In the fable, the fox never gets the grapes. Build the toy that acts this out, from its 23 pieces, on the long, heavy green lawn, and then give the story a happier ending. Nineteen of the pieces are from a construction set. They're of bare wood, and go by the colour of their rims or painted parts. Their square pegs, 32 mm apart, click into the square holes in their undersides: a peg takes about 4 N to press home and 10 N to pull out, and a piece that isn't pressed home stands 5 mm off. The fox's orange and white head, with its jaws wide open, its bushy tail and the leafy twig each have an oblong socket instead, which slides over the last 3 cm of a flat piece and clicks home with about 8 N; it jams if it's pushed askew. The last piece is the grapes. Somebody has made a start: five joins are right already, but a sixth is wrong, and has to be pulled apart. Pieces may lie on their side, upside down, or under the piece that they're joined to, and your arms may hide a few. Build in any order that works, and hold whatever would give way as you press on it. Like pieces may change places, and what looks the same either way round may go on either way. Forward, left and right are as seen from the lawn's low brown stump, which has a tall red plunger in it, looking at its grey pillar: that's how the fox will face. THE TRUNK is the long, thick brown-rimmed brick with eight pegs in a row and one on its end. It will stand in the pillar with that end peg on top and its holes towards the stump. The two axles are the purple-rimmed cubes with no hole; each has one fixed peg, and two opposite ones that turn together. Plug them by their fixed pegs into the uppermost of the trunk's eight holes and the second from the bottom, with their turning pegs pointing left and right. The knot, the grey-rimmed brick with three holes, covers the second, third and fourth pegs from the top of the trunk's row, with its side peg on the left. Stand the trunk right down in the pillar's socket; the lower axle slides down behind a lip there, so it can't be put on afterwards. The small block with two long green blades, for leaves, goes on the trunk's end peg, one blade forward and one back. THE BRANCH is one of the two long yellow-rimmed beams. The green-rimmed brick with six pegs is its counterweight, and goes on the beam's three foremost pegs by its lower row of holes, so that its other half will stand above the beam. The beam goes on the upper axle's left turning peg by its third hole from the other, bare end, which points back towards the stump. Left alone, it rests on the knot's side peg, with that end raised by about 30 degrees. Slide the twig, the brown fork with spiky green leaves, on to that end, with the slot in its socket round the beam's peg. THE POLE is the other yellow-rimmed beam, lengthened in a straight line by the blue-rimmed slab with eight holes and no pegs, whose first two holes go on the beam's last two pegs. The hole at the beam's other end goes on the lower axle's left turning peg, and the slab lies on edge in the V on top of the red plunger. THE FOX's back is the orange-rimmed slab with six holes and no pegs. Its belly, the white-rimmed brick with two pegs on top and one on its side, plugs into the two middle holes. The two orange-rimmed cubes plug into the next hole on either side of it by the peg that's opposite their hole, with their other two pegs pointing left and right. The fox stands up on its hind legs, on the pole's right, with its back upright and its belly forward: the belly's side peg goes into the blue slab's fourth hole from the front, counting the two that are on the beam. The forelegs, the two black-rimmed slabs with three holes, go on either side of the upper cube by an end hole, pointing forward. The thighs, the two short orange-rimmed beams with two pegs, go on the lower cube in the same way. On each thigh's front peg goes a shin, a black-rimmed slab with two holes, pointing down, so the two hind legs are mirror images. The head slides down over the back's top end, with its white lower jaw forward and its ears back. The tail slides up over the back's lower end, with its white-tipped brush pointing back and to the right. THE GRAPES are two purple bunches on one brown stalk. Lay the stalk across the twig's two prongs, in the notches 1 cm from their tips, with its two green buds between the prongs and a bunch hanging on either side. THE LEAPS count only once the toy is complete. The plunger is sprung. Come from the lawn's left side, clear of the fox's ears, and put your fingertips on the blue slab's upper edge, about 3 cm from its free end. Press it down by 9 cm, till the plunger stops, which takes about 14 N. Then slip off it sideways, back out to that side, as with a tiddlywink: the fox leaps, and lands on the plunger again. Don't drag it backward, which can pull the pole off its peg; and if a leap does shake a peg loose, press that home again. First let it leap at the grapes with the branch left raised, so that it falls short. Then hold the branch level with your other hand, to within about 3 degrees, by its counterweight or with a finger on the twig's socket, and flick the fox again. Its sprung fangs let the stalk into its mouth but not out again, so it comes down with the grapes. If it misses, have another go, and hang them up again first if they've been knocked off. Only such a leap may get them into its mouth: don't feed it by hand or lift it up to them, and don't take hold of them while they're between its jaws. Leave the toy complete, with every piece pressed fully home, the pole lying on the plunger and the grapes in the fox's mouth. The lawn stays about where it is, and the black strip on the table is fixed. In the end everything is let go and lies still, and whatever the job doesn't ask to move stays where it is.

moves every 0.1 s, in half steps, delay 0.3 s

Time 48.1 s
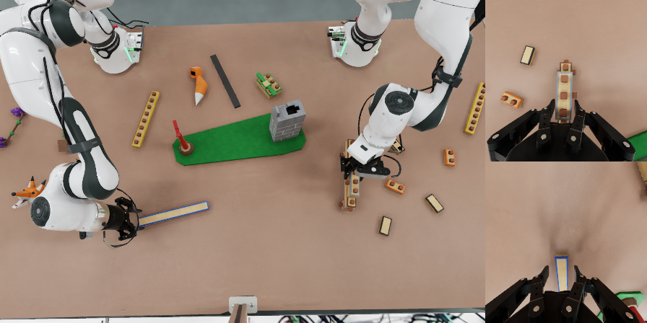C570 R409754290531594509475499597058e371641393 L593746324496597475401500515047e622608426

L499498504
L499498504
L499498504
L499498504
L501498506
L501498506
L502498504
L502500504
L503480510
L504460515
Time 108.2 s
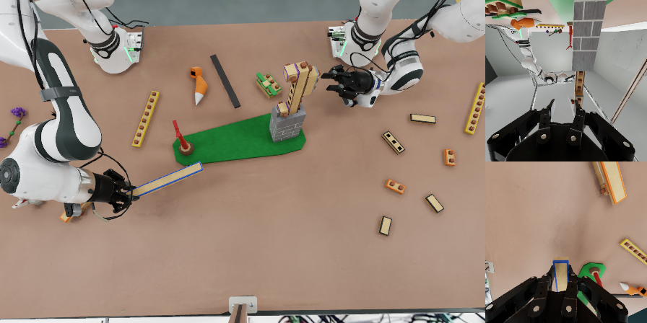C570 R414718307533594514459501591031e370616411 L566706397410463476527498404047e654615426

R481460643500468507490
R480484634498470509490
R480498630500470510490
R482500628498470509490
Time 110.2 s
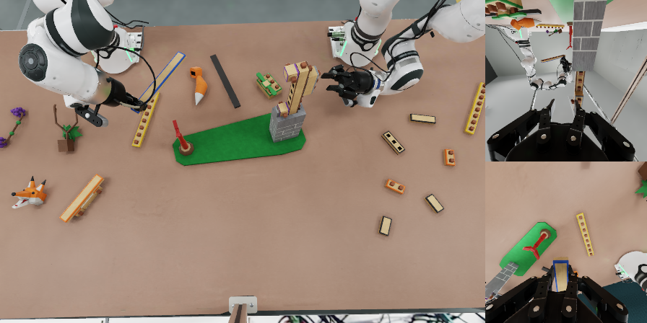C570 R418700374521593530414502552031e364594460 L566706397410463476527498404047e654615426

R478566576494480508490
R480554560494484508490
R483558560494486505490
R483560560494486505490
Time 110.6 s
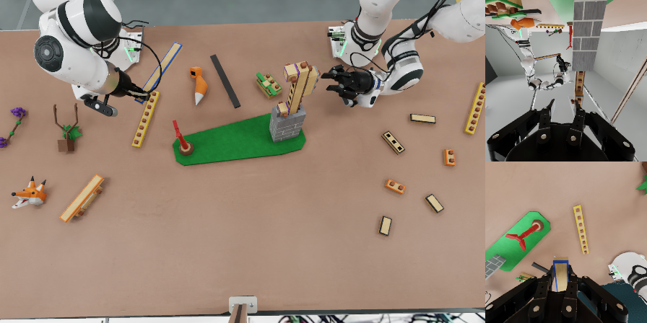C570 R417705385517593532410501544031e363594466 L566706397410463476527498404047e654615426

R484568565492484504490
R487552555493486502490
R488554556493486502490
R488558556493486502490
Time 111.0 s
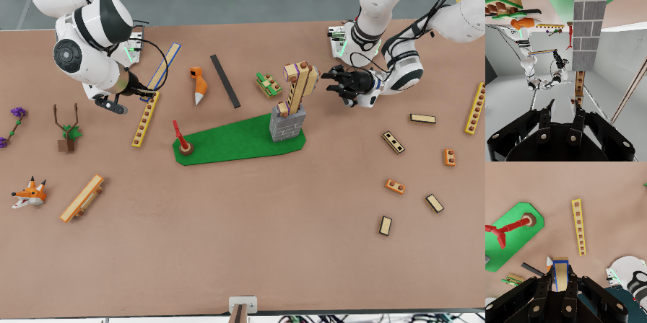C570 R417715392513594533407500538031e364594467 L566706397410463476527498404047e654615426

R489568562495486504490
R489554552496488502490
R491560553496488502490
R492566551496486502490
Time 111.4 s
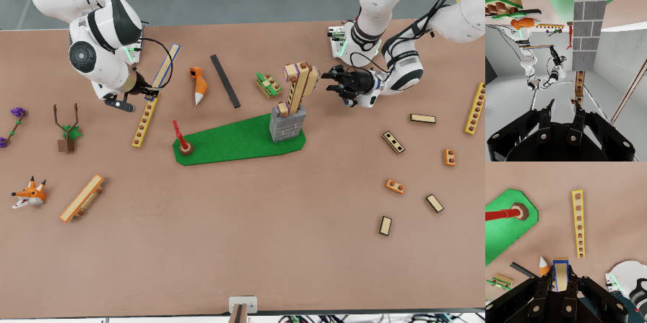C570 R417724399511594533405500532031e364594467 L566706397410463476527498404047e654615426

R493574552496486502490
R494564545498488503490
R494560538499488502490
R494552528499490502490
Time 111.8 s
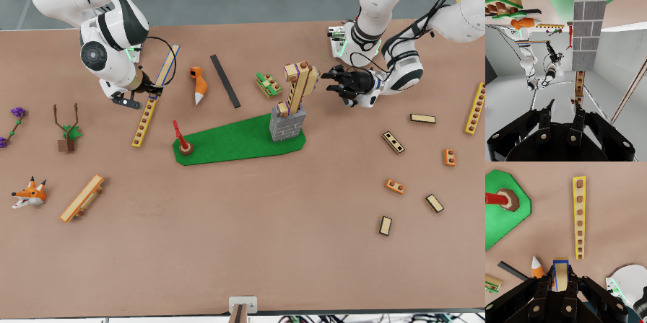C570 R416733406509594532404500527031e365594467 L566706397410463476527498404047e654615426

R495548524499492502490
R493544522499492502490
R494538521499492502490
R494526518499494502490
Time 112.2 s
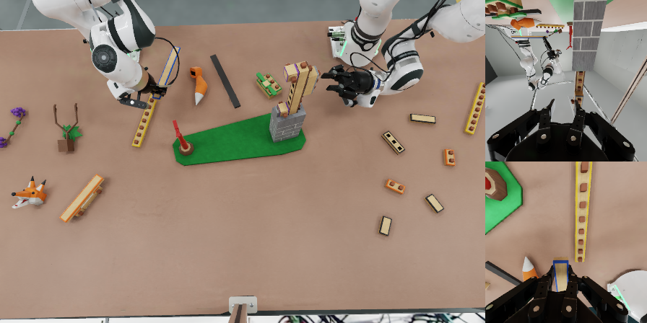C570 R416741410507594532403499523031e367594463 L566706397410463476527498404047e654615426

R495522516
R495520514
R495522514
R495524514
